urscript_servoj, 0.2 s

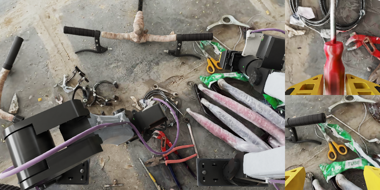R joints -11 98 38 8 -9 -4, 377 -314 218, 64 4 -77, -3 -100 -7, 67. L joints -63 111 41 -6 -3 -21, 147 -1 127, 15 -19 -97, -67 -74 4, 22. Camera 54 5 921, 25 0 -97, 1 -100 0
servoj([-0.1841, 1.7019, 0.6651, 0.1391, -0.1561, -0.0716]) # right
rq_move(71) # right
servoj([-1.0982, 1.9377, 0.7104, -0.1108, -0.0451, -0.3611]) # left
rq_move(194) # left

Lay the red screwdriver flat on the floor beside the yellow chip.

rq_move(70) # right
servoj([-0.8034, 1.8845, 0.6489, -0.1774, -0.0110, -0.1117]) # left
rq_move(255) # left
